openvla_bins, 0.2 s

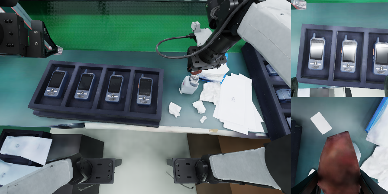R 175 -103 479, -6 23 97, 99 -14 9, 43. L -262 -112 310, -2 -9 100, 100 1 2, 98. Camera 546, 1 -40 -92

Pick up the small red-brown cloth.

128 137 145 126 128 126 0 128 128 128 128 128 128 255
